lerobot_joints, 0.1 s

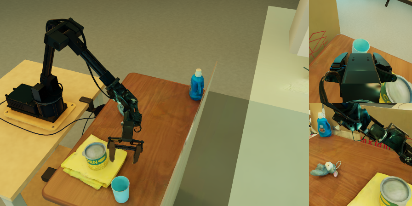R joints -4 21 21 -77 57 111, 356 -154 89, 21 -84 -51, -92 -35 19, 51. Camera 600 -584 730, -26 70 -67, 94 35 0
{"j1.pos": -4.5, "j2.pos": 21.2, "j3.pos": 20.6, "j4.pos": -77.3, "j5.pos": 56.6, "j6.pos": 111.3, "grip.pos": 99}

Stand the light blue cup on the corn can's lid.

{"j1.pos": -5.4, "j2.pos": 27.8, "j3.pos": 16.9, "j4.pos": -79.9, "j5.pos": 59.1, "j6.pos": 118.8, "grip.pos": 99}
